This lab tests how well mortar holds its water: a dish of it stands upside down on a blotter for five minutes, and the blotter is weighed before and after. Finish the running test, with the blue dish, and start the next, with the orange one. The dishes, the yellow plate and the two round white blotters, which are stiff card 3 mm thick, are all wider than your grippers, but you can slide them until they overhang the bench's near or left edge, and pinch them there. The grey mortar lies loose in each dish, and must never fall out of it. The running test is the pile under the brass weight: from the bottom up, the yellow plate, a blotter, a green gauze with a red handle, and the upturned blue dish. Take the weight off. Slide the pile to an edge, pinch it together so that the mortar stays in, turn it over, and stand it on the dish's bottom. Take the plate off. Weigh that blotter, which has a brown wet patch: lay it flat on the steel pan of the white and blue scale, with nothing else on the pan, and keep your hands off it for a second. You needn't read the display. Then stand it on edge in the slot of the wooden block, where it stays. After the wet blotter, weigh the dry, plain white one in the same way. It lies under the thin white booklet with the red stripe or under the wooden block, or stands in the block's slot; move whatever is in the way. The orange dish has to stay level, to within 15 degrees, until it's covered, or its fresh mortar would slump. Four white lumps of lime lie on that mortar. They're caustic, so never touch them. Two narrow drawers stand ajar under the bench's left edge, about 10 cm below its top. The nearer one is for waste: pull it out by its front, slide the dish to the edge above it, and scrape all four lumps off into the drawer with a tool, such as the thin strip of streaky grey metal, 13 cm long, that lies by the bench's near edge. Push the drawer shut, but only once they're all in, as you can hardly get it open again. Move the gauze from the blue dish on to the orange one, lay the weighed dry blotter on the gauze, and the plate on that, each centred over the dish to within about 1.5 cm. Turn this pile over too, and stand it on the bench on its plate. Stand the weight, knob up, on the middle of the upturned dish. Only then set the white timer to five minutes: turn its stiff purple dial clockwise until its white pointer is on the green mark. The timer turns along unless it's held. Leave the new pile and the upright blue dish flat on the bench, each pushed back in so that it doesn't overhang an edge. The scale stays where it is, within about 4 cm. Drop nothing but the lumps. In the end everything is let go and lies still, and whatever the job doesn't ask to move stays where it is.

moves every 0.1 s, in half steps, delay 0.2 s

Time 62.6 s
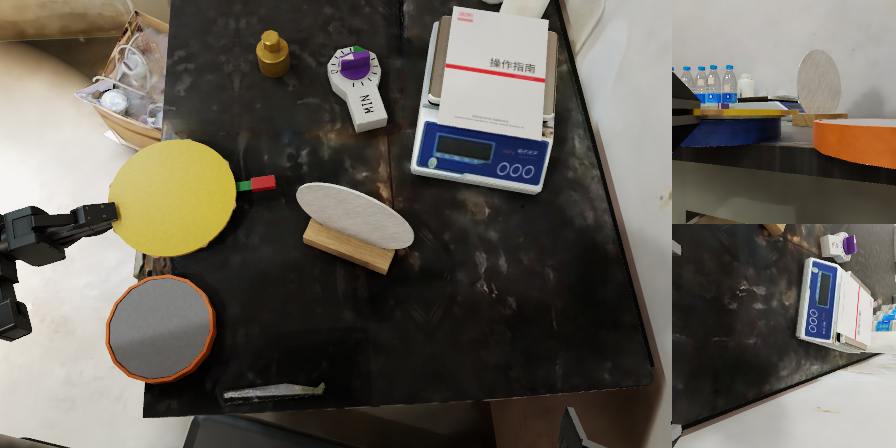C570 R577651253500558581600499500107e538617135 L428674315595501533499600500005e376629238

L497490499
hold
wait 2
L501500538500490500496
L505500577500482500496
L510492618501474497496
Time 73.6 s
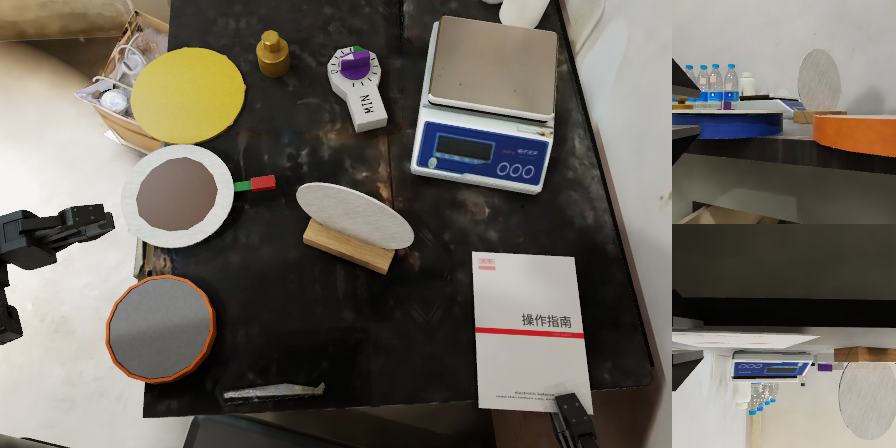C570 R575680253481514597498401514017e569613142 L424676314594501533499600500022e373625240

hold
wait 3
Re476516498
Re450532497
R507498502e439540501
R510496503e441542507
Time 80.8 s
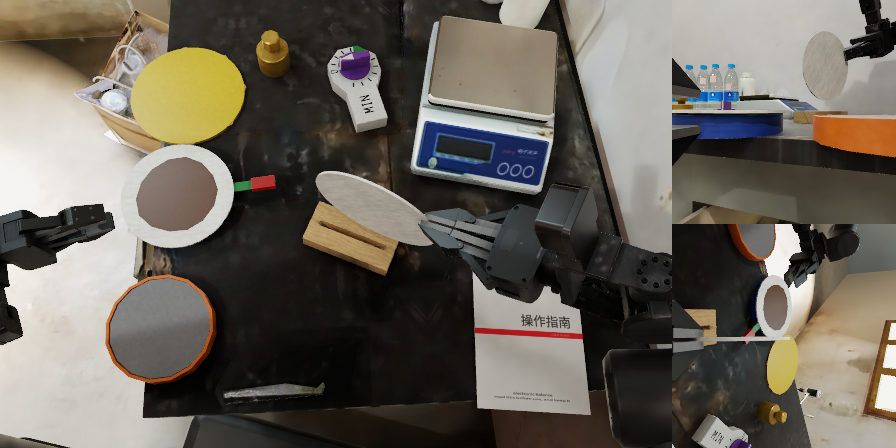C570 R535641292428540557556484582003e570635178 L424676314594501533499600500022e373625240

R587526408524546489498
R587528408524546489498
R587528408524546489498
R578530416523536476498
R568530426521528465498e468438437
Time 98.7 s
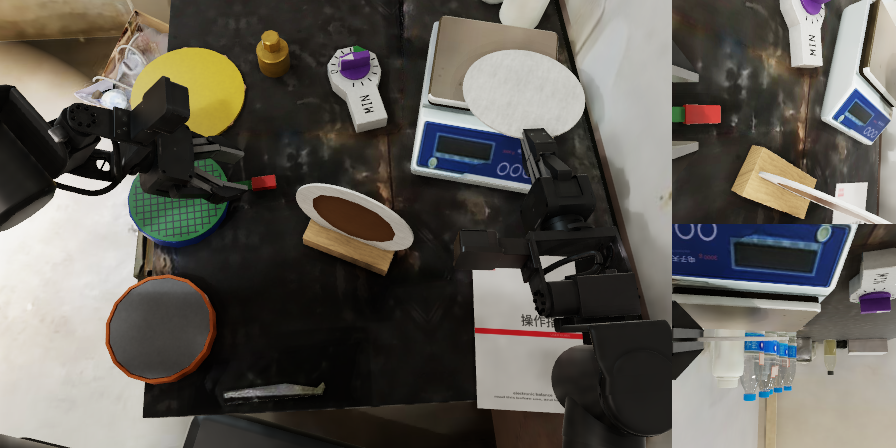C570 R565650339492516598499401516003e561645196 L471669327573567513517500401046e376621256

R495530525
R500528506
R499510503
hold
hold
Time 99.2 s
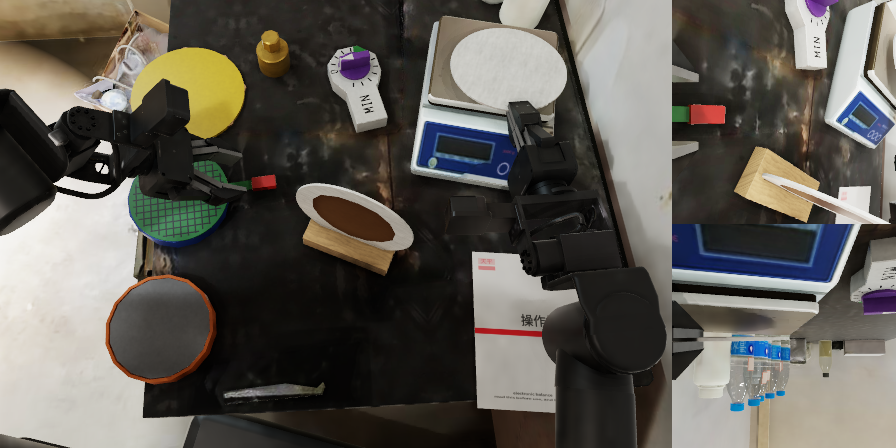C570 R564654344491515598499401515003e563644205 L471669327573567513517500401046e376622255

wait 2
R498510501
R498522501
R497520499
R497508499
R498522501498500501514
R500542500498500501514
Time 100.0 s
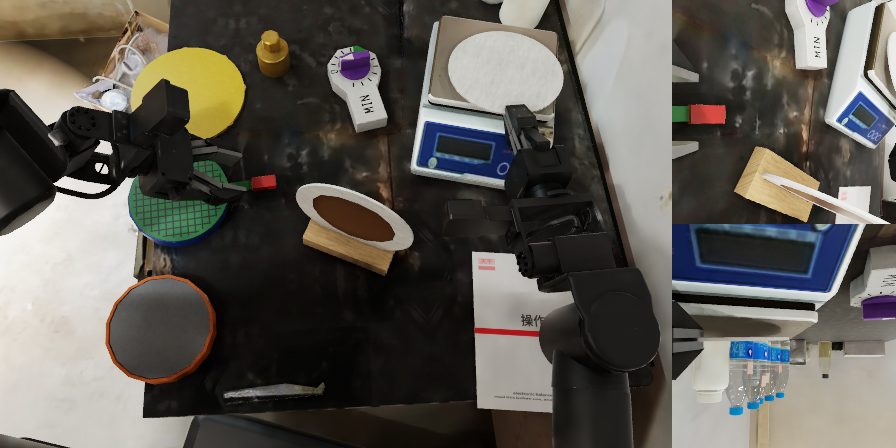C570 R564657345491515598499401515003e562644205 L471669327573567513517500401046e376622255

R499534498498500501511
R500512500
R501500480e512498481
R502498461
R504502454
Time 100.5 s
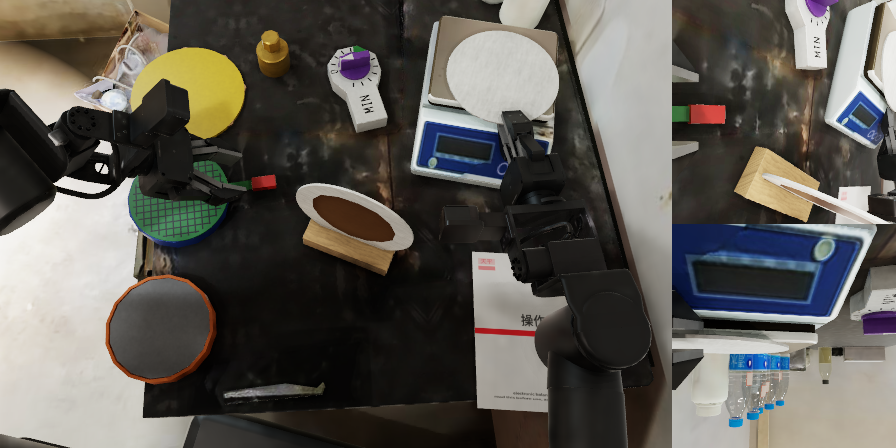C570 R564661344491515598499401515015e562644204 L471669327573567513517500401046e376622255

R506502457
R505502475
R505502490
hold
hold
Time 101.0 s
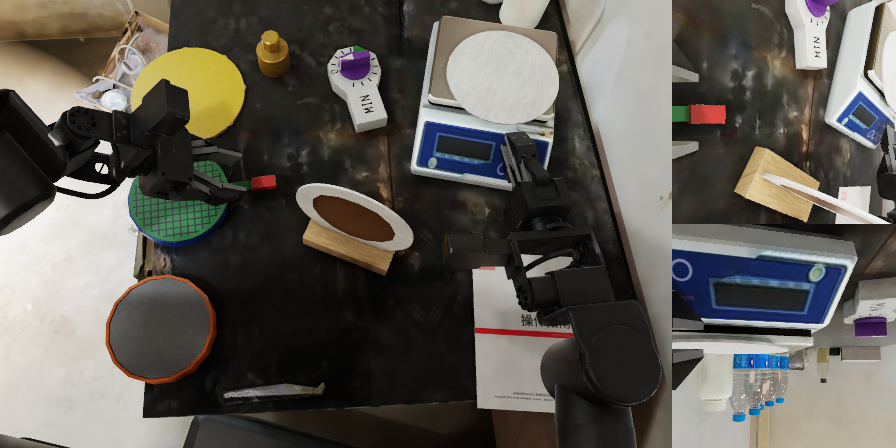C570 R564661336490515598499401515015e564644197 L471669327573567513517500401046e378623256

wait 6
L522518502500502500500
L544538503
L551542505
L543536507
L524518508
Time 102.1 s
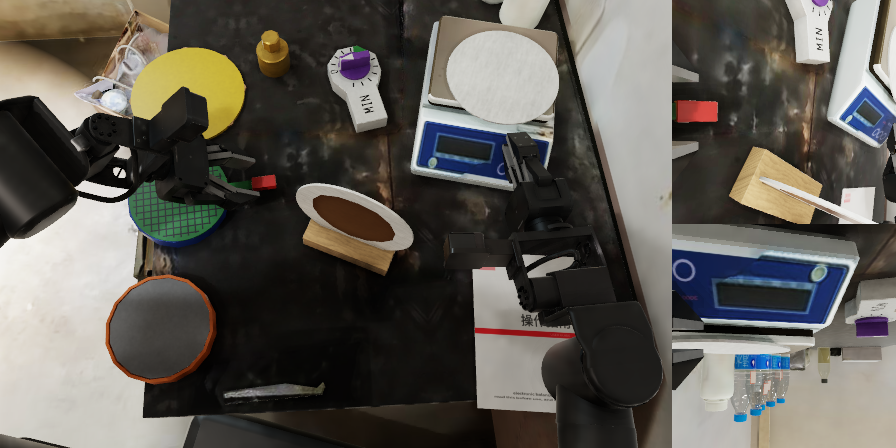C570 R565661336491516598499401516015e564644197 L477675327573567512516500401046e381625257

L510504503
L500498506500502500460
L500498504500502500460
L500498504503500501465
L501498502503500501483
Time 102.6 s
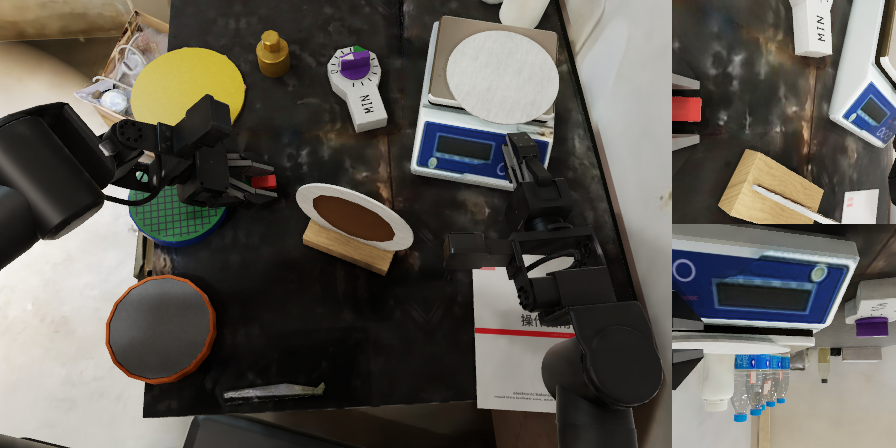C570 R565661336491516598499401516015e564644197 L480678327573567511515499401018e385628258

L501498502500500500483
L499500503500500500483
L499486503
L501470502
L500462504
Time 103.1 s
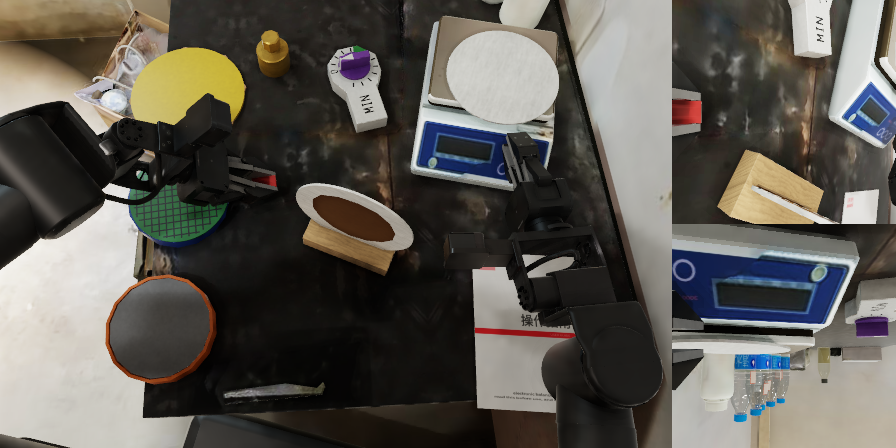C570 R565661336491516598499401516015e564644197 L480677327573568511515499401018e384627259

L500466506
L498480505
L500490504
L500496504
L500498504
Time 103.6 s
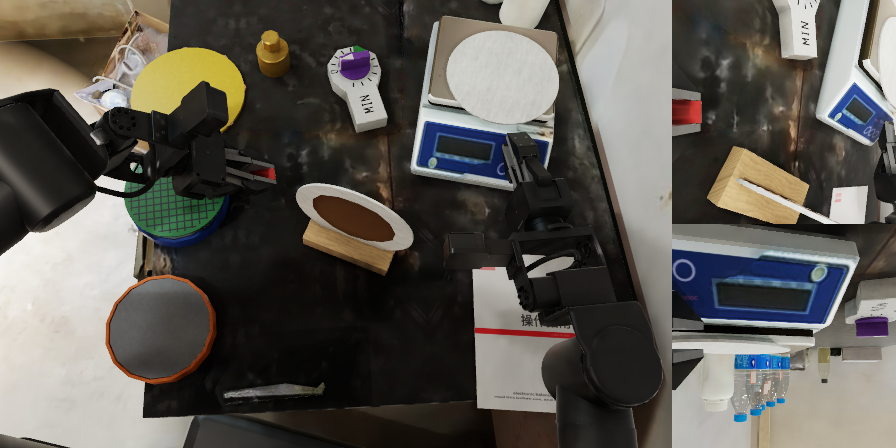C570 R565661336491516598499401516015e564644197 L480672327573567511515500401018e383627257

L499498503
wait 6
L488498474500480500490
L477500444500460500490
L468506414498452501490
L465508411497448499490
L466506408497446499490
L464508409496444500490
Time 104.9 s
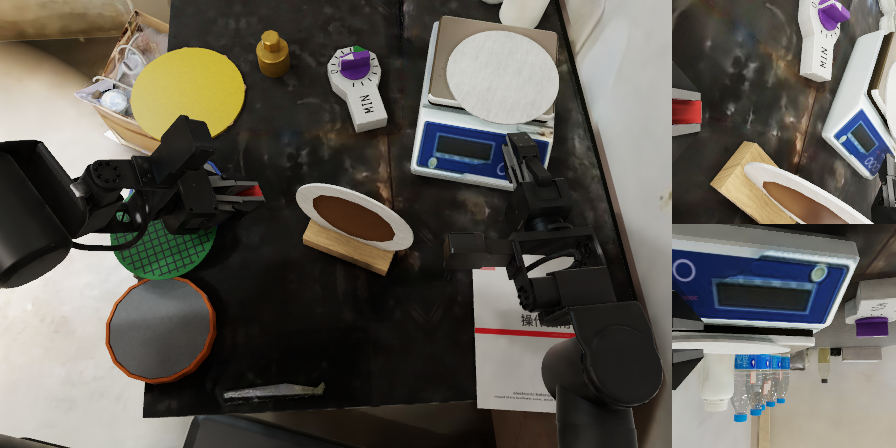C570 R565661336491516598499401516015e564644197 L473671314563567540552502415018e381631237

L474512424497458497490
L480518439497470497490
L488530468498484501490e516502439
L498538484e509500471
L500528494
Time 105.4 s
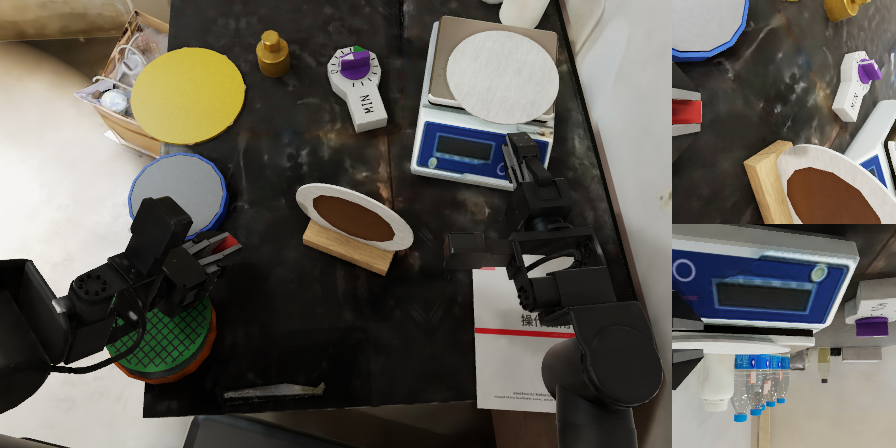C570 R565661336491516598499401516015e564644197 L468675301550566556574501433018e384636214

L500516494
L500504496498500501523
L499504496498500501523
L499502498498500501520
L500502500500500500506
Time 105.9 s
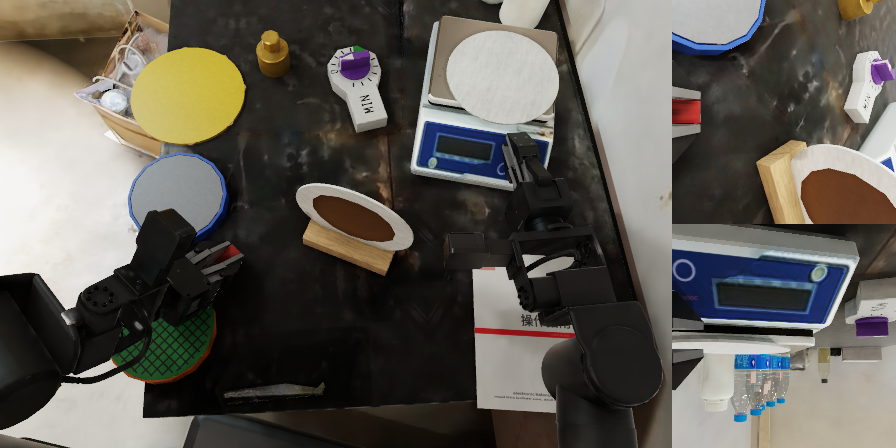C570 R565661336491516598499401516015e564644197 L468677300549567555574501433034e385636212

hold
hold
L499504498
L499504498
hold
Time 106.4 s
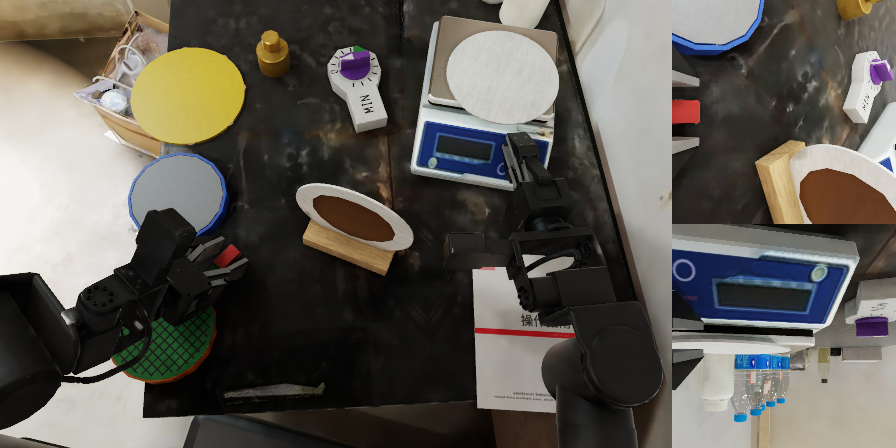C570 R565661336491516598499401516015e564644197 L468677300549567555574501433040e385636212

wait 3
R501500521500504500500
R502498540500508500500
R496498546
R494502541
R498502522
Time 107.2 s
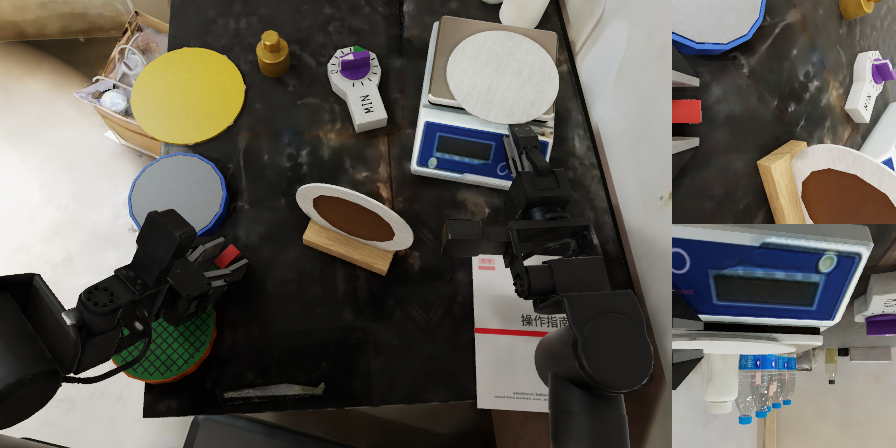C570 R565661342494516599500401516015e562644201 L468677300549567555574501433040e385636212

R497498510
R497500503502500499485
R496500501502500499485
R496500501500500500492
hold
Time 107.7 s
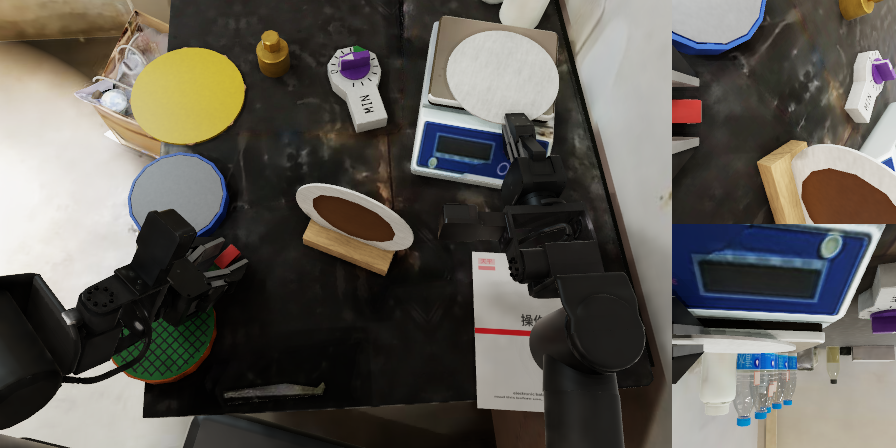C570 R565661344494515599499401515003e562644205 L468677300549567555574501433040e385636212

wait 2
R498472501
R498442501
R500432500
R502442499e518494497
R502468499e516494498
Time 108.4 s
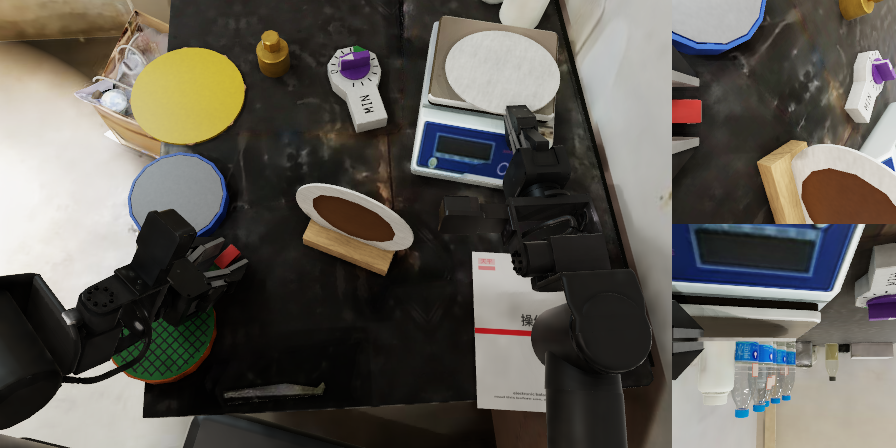C570 R565652344494516599500401516003e563644204 L468677300549567555574501433040e385636212

R498488501
hold
hold
hold
hold
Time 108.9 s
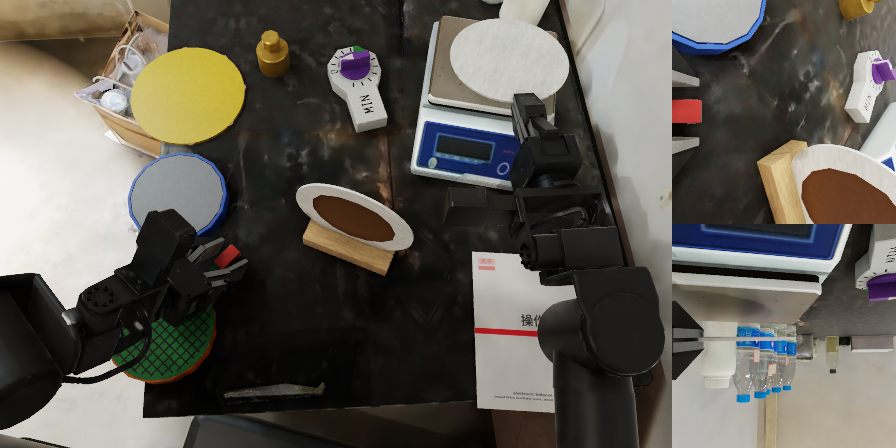C570 R565649344494515599499401515003e565643203 L468677300549567555574501433040e383635212

R489468481500494500498 L494464496
R475438462499490498498 L490428489
R459412442499484498498 L474422510516506503485
R449406431497480499498 L458442526531514508485
R434418426499474498498 L443474532539522513489
R424436426499470498498 L442488534543524514500
R406466424499464498498 L436504534543524518500
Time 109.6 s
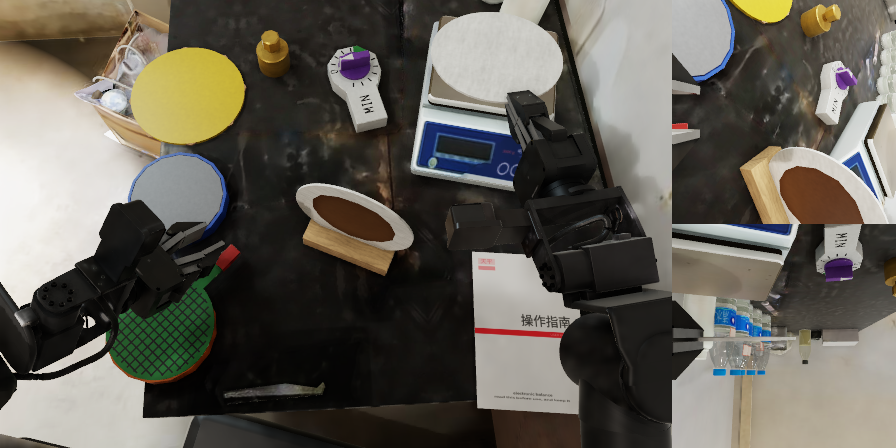C570 R553629331479517596497402517003e569641195 L462662304553558562567516428026e375627212

R394482422499460496498e511492466 L438502534543524518500
R387496420497456497498e507492474 L437502536542524516500
R388496422497456499498 L435500539544524516500
R388500422497458497498 L435500543544524516500
R384500422497456497498 L436498545544524516500
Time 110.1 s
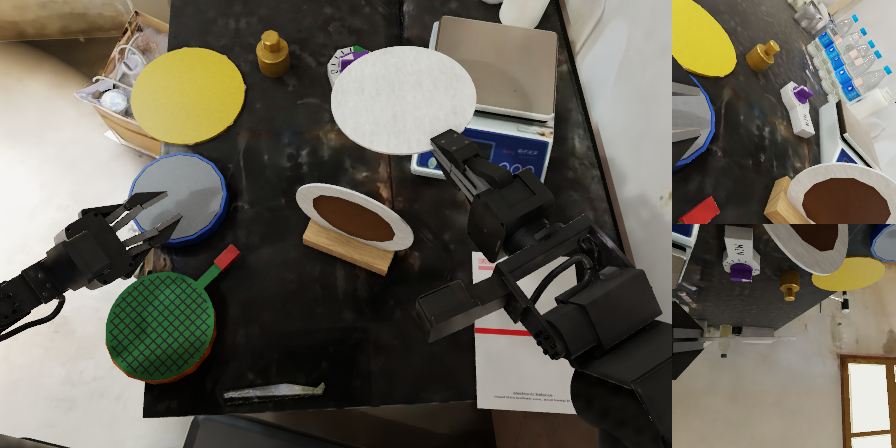C570 R526624311446519582489402516003e573639188 L447660313562537569545555430025e362611214

R386510423497458497498 L435496550547522517500
R390520428499462496498 L438496553547520517500
R393536429497466499498 L444504557547516517500
R396550432497470499498 L448508562549514518500
R399566435497476497498 L452514567549512518500
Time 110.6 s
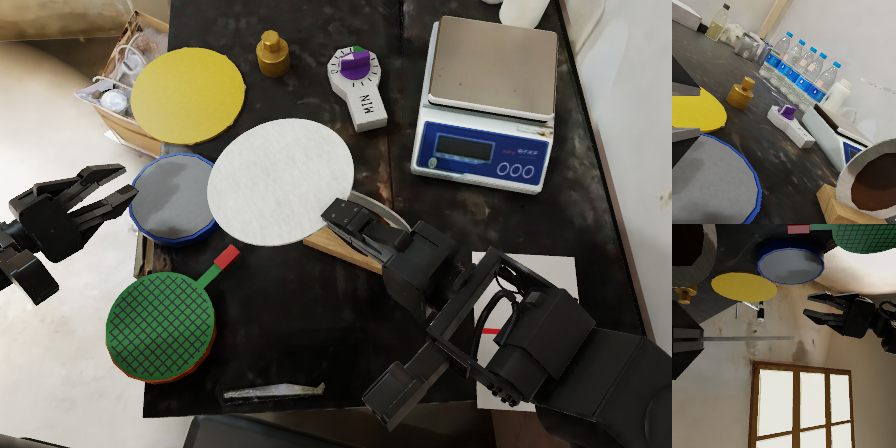C570 R496629290421523556481403513003e573639188 L432661325573517566520588456025e362611226

R402578436497478497498 L456518572549510518500
R402580436497478499498 L461522574547506519500
R404584437495478498498 L466526575547506517500
R413578443496480500498e450520493 L487546575534504511500
R422572450497484499498e453518494 L509566576518500504500
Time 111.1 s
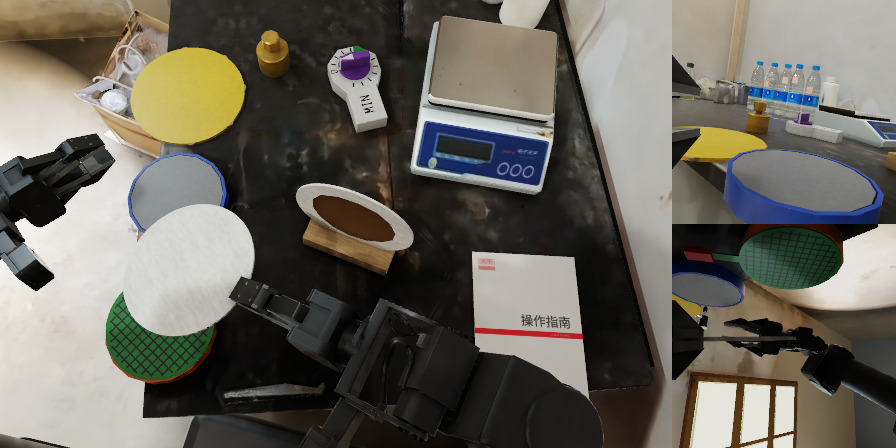C570 R472649275412527540475404510003e566642186 L422669340577503563501600495025e371620243

R453564471497492499498 L520560559506500500500
R479556484 L520546548
R496534495 L511518530
R497512497 L507502514
L500494506
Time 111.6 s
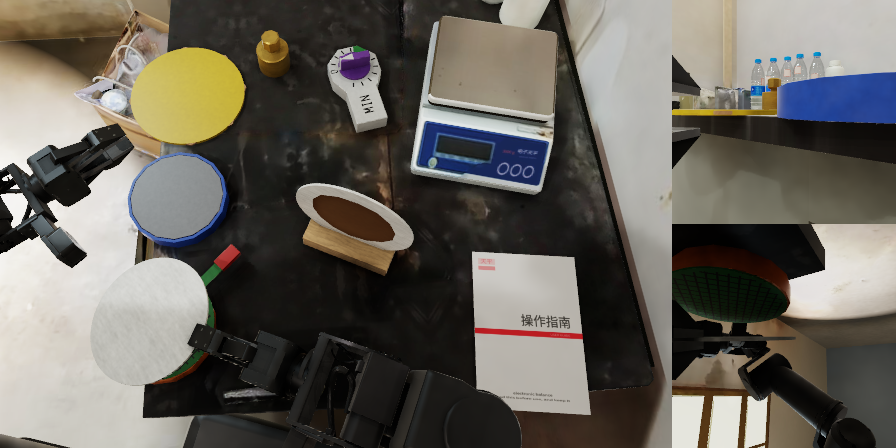C570 R464661270410528535474404510003e560644186 L424682350578501563499600499025e383626258

L501496504
L504494505
L503494503
L503494503
L503496503
L503496503
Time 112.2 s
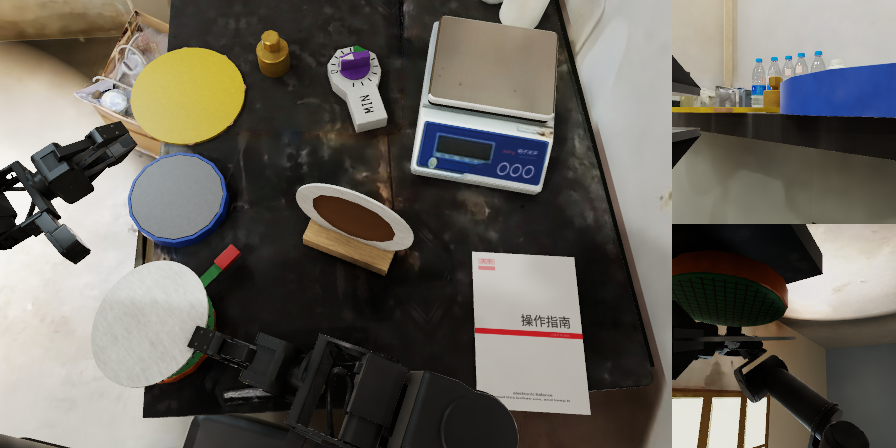C570 R463662270410528535474404510003e560644186 L424682350577501563499600499025e384627259

L503496503
L503496503
L501496504
L501496504
L503496503
L503496503
L503496503
L503494503
L505494502
L503494503
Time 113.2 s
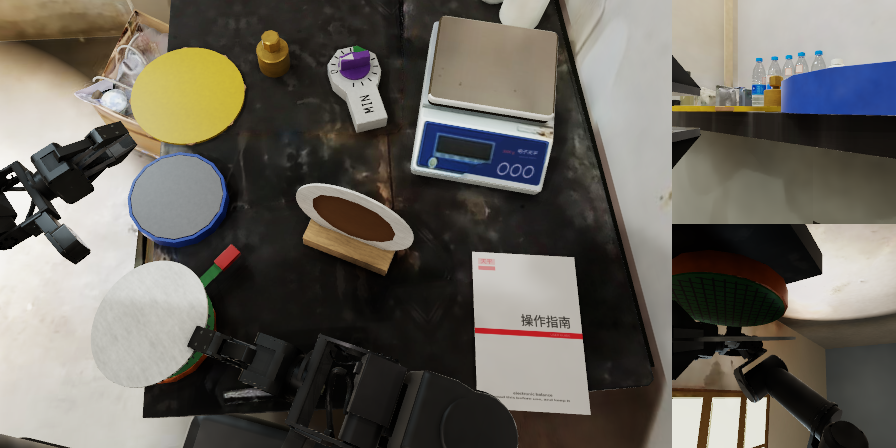C570 R463662270410528535474404510003e560644186 L424682350577501563499600499025e384627259

hold
hold
R500514500
R500528500
R499522498498498501514
R500508500498498501514
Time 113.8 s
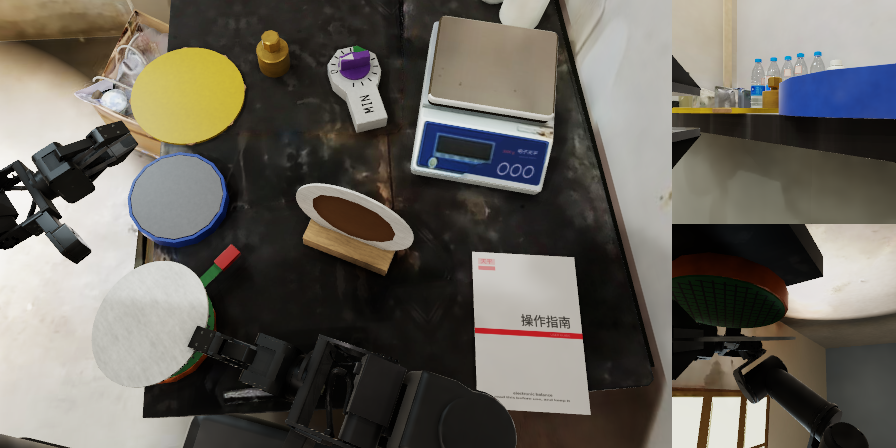C570 R463665270410528534474404510003e560644186 L424681350578501563499600499025e384627259

R503514501500500500511
R504528499
R503536497
R503536497
R503532497
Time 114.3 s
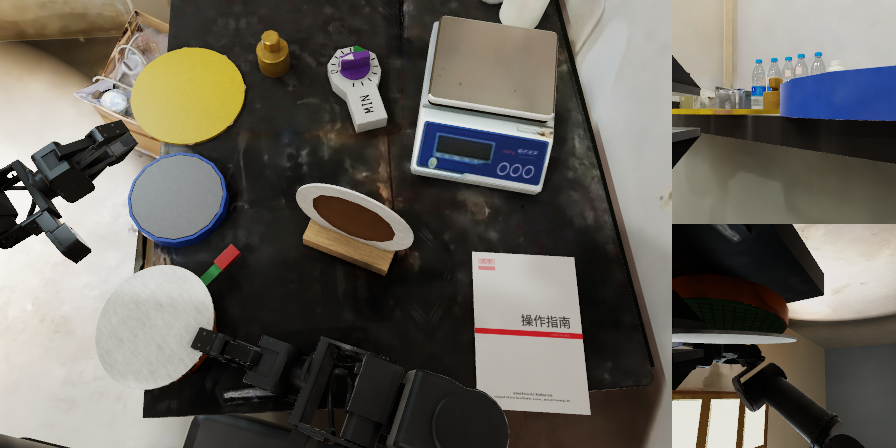C570 R464669270410527534474404509015e560645186 L424681350577501563500600499025e384627259

R502530499
R502518499
R500506500
R513500495
R526500490
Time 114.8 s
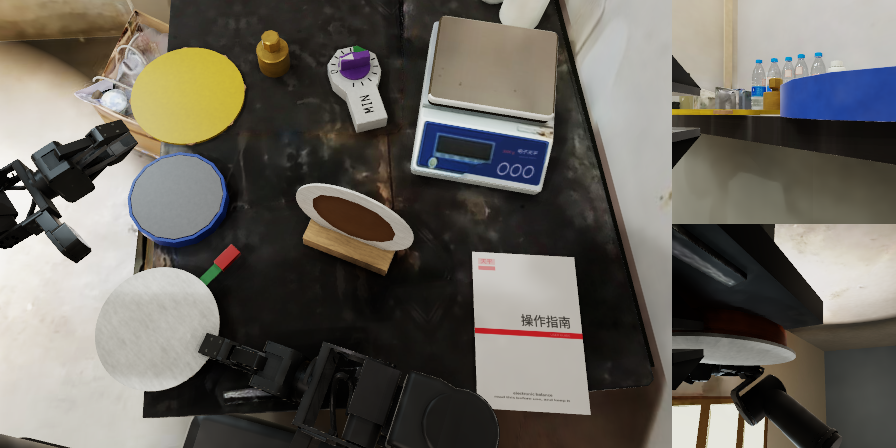C570 R464675270410528534474404510015e560644186 L424681351577501563500600500025e384627259

R532500488
R528500490
R517500494
R508500497
hold
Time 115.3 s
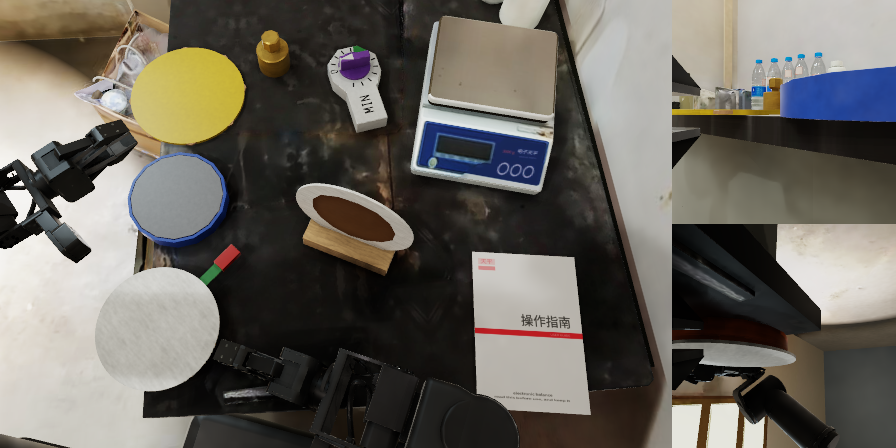C570 R470675268410528534474404510015e563643184 L424681351577501563500600500025e385627260

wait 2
L510500511
L523500521
L527502522
L524504519
L512504510
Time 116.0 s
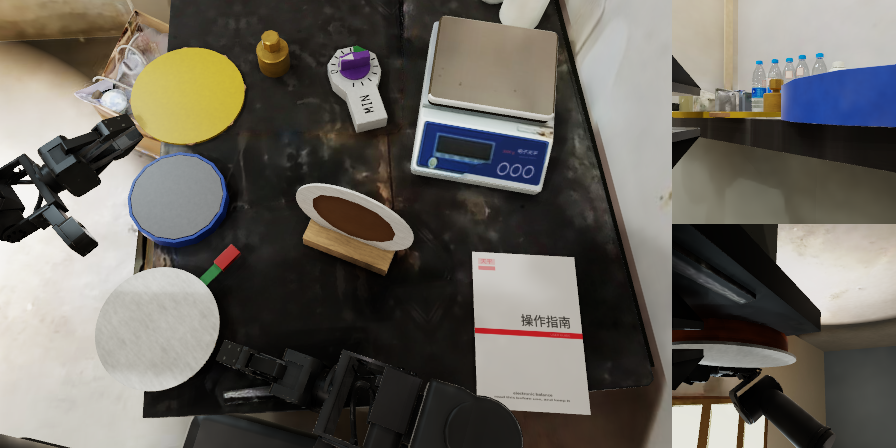C570 R470675267410528534474404510015e564643184 L428681354577500563500600500025e387627262

L505502502
L499504498501500502475
L499504496500500500475
L498506494498500501485
L499506496
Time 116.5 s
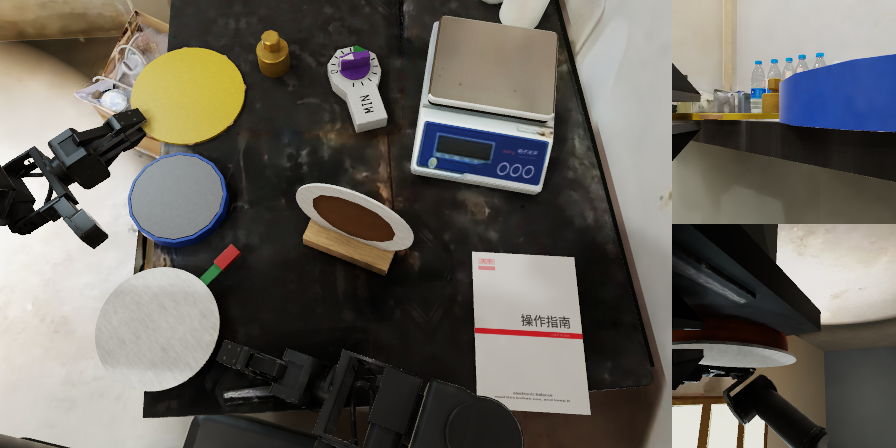C570 R470675267410528534474404510015e564643184 L430680356577499564500600501005e389627264

L499504496
L497504497
L497478497
L497454497
L496436495
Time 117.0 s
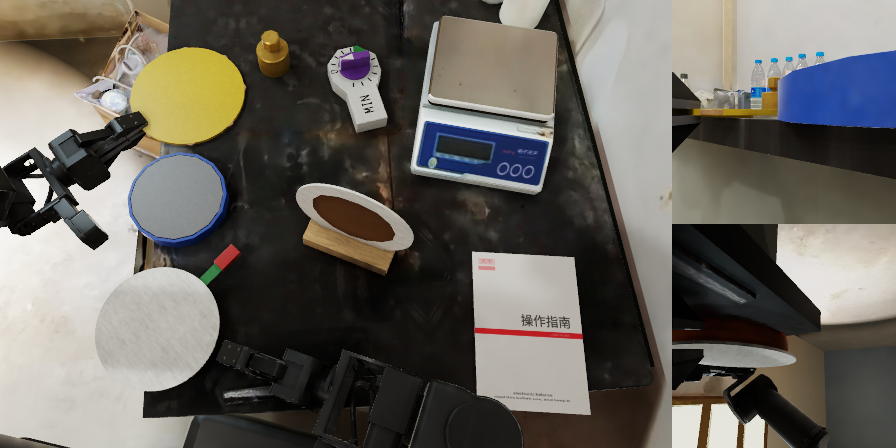C570 R470675267410528534474404510015e564643184 L430679356577500564500600500005e387626262

L498434494
L498446494
L498460494
L500482494
L499496496
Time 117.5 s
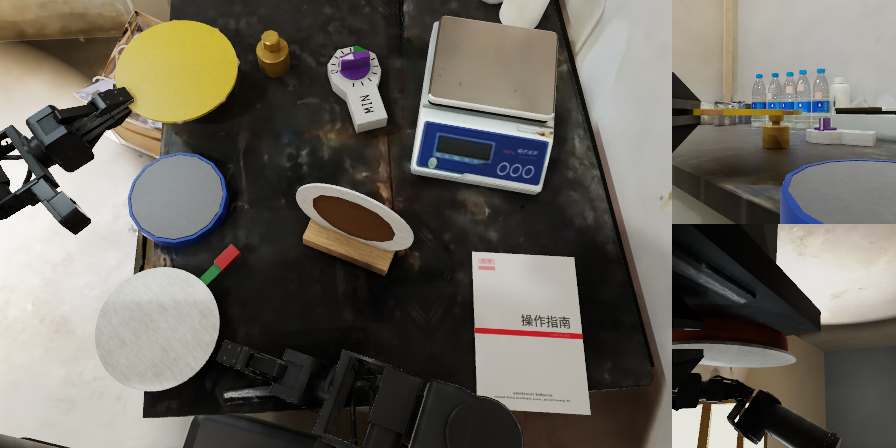C570 R470675267410528534474404510015e564643184 L430664356577500564500600500005e378624255

L499506496
L497504497
L497504497
L499506496
L499504496
L499504498
L497504499
L497504499
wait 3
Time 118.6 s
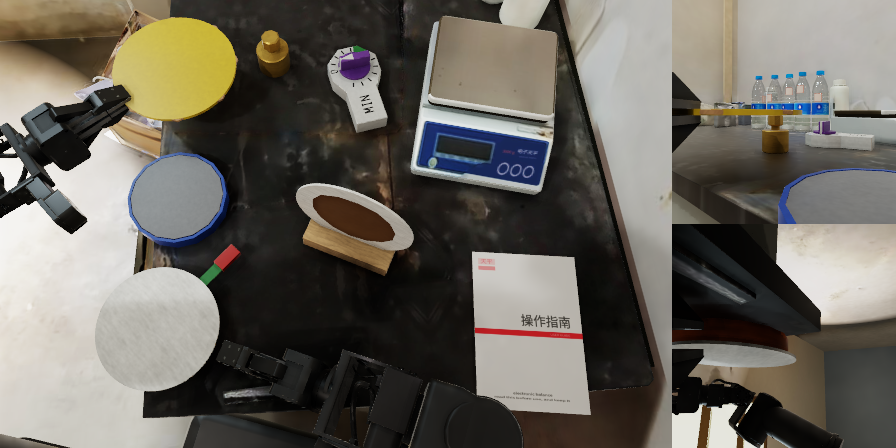C570 R470675267410528534474404510015e565641182 L429664355577500564500600500005e375622250

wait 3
R534482500489508504500 L499498462
R570466500475518507500 L500496425
R599460504467528508500 L499504383
R609456500462532512500 L500504361
R596468501463534516540 L498504351
R578482503466536519540 L498502351
R565490504467536521540 L498500351
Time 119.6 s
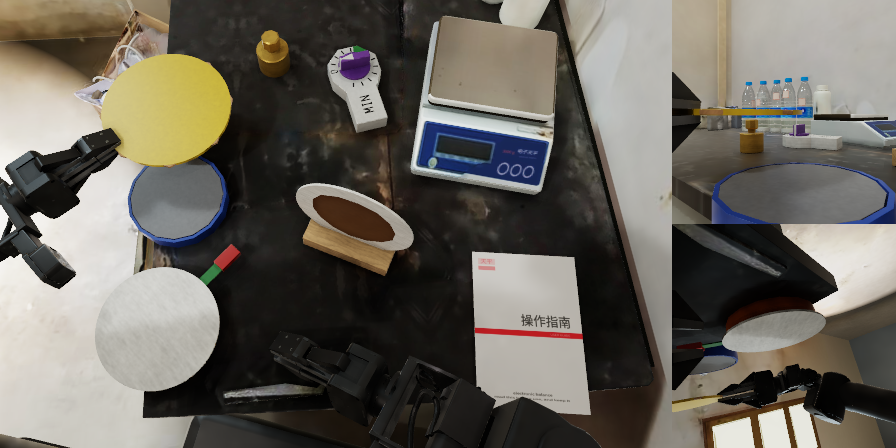C570 R494663269417529548495411544036e571634169 L429661326577499564500600501005e364613230

R565492504467538521525 L498500351496504501496
R563492502467538521513e470478436 L497500354e494456391
R560490501467538521505e463480439 L494498357e506458389
R562488505467538521500 L493496360
R562488505468538523500 L495496359
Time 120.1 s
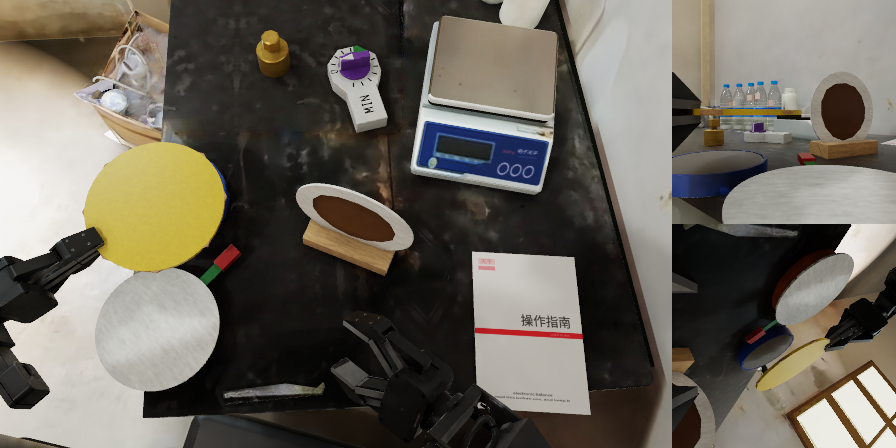C570 R509661270430530564527427563069e568628156 L429660293579500562500600501005e359602208

R562488505468538523500 L496508369
R563488504468538523500 L496522380
R563486504470538522500 L498546420
R562486505469538520500 L499566456
R560484506469538520500 L500558487
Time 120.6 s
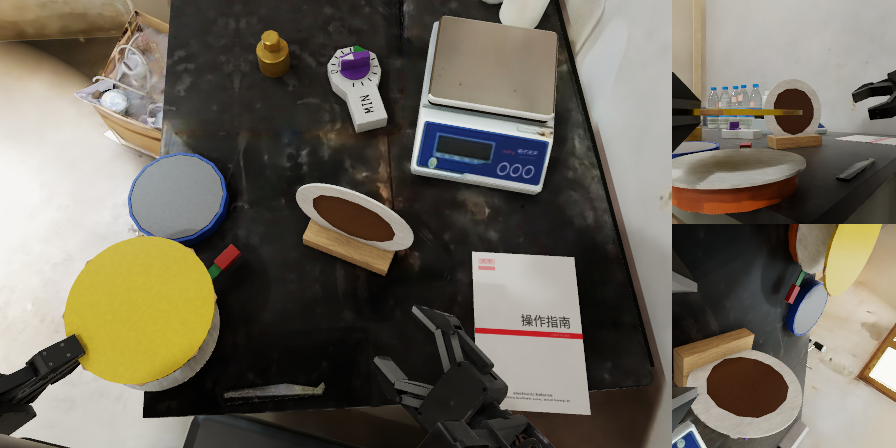C570 R527658272449540576565459565069e558625146 L429666263579500562500600500005e363596190

R560480507470538522500 L501546497
R563480509470538522500 L506526504
R564478511472538521500 L510512509
R555478511475534520500 L507504506
R550478514478530517500
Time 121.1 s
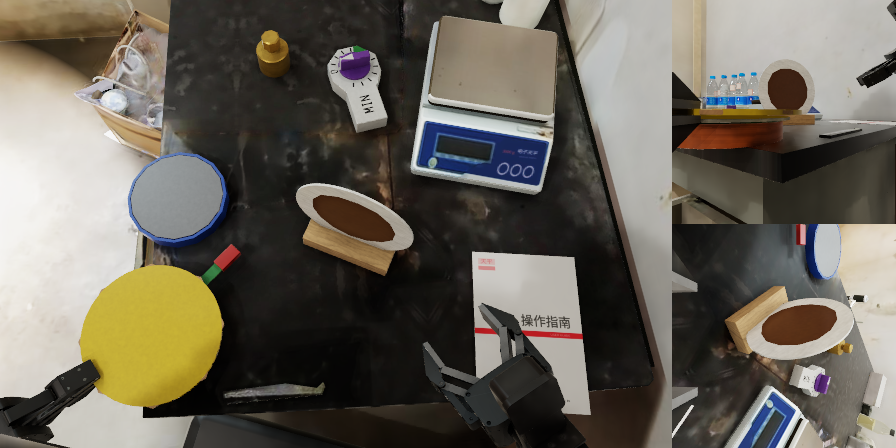C570 R542655273466555576589492545069e550629148 L430674262578500562500600500005e365601190

R528484511491516510500e514526538 L500502500500500500540
R508486510e512506510 L500502500500500500540
R504498500 L500500500500500500540
L500500500500500500524
L500500500500500500512
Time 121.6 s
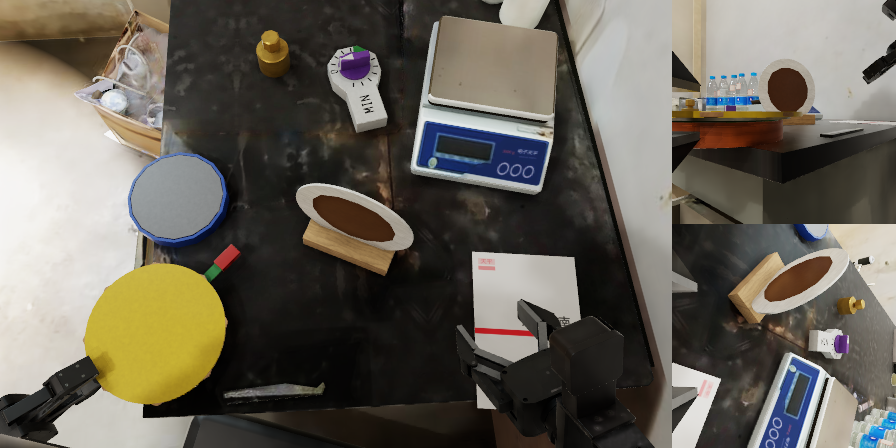C570 R547653274470558576593500537069e549634154 L430674263578500562500600500044e366602190

hold
hold
hold
hold
hold
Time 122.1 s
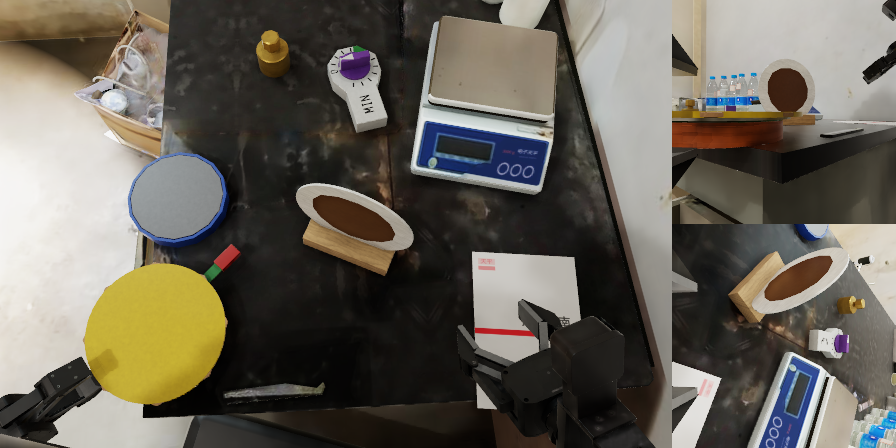C570 R547653274470558576593500536069e549634154 L430674263578500562500600500055e366603191

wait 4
L512516504
L522532509
L532522518
L536508527
L522498520
L507496508
L501500502500500500460
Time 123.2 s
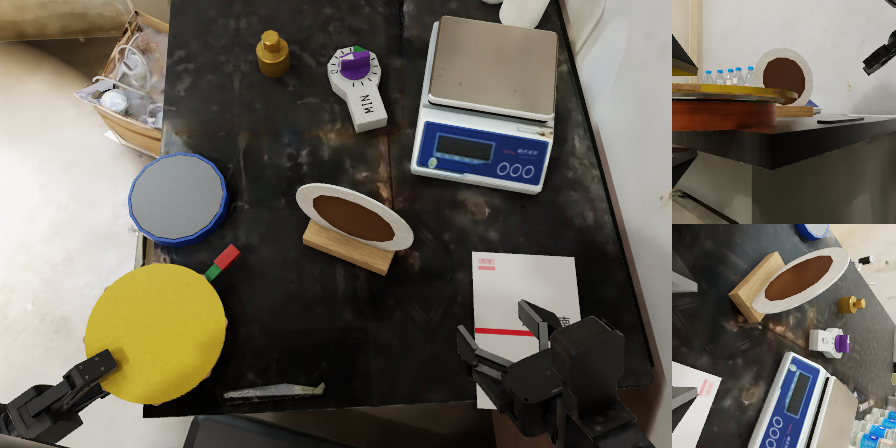C570 R547653274470558576593500536069e549634154 L437678266579500562500600500055e368608192

L500500500500500500460
L500500500500498500460
L500500500500498500469
L500500500500500500469
L500500500500500500469
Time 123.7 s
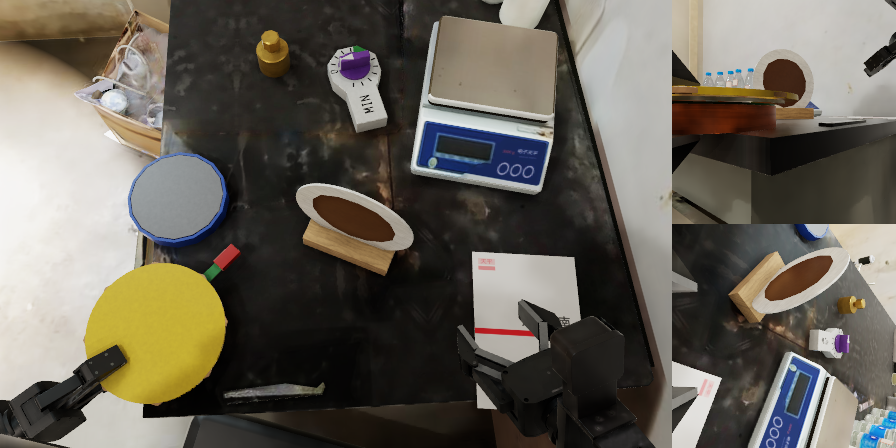C570 R547653274470558576593500536069e549634154 L437678266578500562500600500032e368608192

L500480500
L500460500
L498468501
L498488501
hold
hold
